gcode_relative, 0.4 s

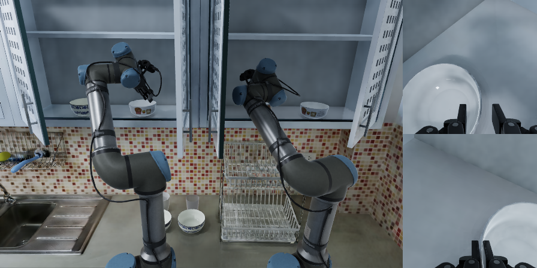R 589 -235 682, 70 10 -70, 36 -90 23, 7. L 556 263 718, 57 -22 -79, -60 -76 -23, 31. Camera -774 10 1057, 93 -1 -37, -1 -100 0

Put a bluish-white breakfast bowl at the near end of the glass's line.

T1 G91 G1 X0.4 Y0.4 Z18.1 A0.0 B0.0 C0.0 S0.3
T2 G91 G1 X0.0 Y0.0 Z0.0 A0.0 B0.0 C0.0 S31.1
